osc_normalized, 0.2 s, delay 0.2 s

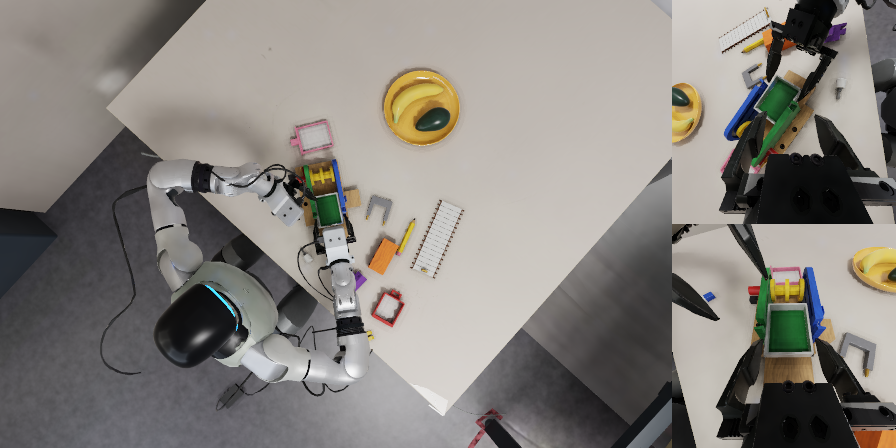R 296 -16 70, 48 73 -49, 83 -55 0, 67. L 273 48 116, 21 -67 -71, -96 1 -29, 61. Camera 266 -65 1327, 3 3 -100, 71 -70 0

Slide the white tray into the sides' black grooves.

[-0.015, -0.019, 0.006, 0.001, -0.004, 0.005, -0.61, 0.000, 0.000, 0.000, 0.000, 0.000, 0.000, -0.46]
